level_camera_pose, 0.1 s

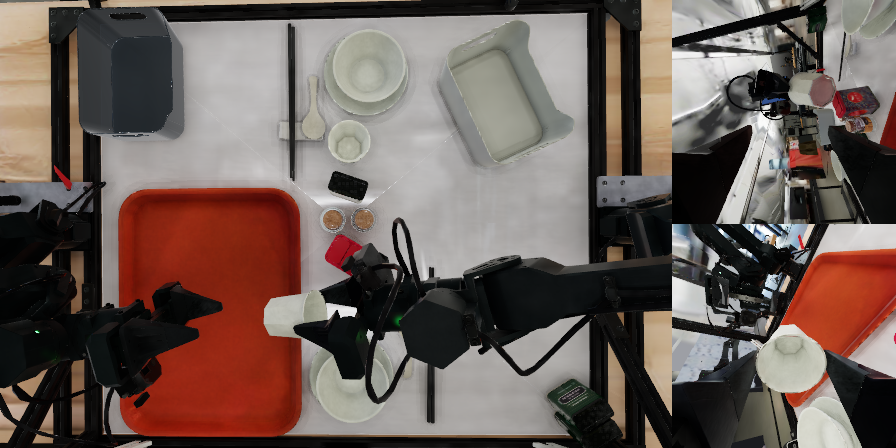R -43 528 -115, -92 38 -14, 28 85 44, 65. L -180 501 -117, 99 -6 14, 4 98 18, 76. Camera 697, -3 100 0, 100 3 0
R489632221408538486528585544065 L455625221599494514504598518076

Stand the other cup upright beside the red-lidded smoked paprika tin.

R495638220426566489555569547025 L451623226599497513506598480080
